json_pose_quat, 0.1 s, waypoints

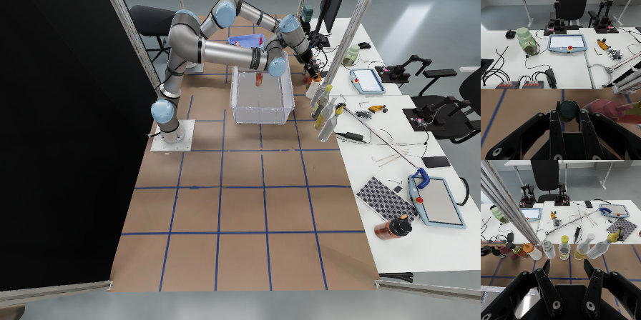R 823 -212 332, 64 0 -77, 1 -100 0, 75. L 942 235 118, 62 0 -79, 0 -100 0, 31. Camera 436 -1116 995, -1 49 -87, 100 0 -1
{"right": {"position": [0.823, -0.212, 0.332], "rotation": [0.000, 0.941, 0.007, 0.339], "gripper": 0.075}, "left": {"position": [0.942, 0.235, 0.118], "rotation": [0.000, -0.945, 0.000, -0.327], "gripper": 0.031}}

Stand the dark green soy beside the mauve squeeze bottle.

{"right": {"position": [0.824, -0.212, 0.331]}, "left": {"position": [0.943, 0.235, 0.118], "rotation": [0.001, -0.945, -0.002, -0.327], "gripper": 0.000}}
